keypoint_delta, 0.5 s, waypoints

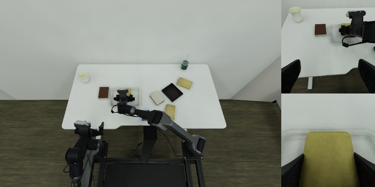R -115 994 554, 1 64 77, 100 0 -1, 75. L -264 813 265, 8 57 82, 100 -4 -7, 100. Camera 1033, 1 87 50, 100 -1 0

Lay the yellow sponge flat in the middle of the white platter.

R499517498542500501460498502 L500500500
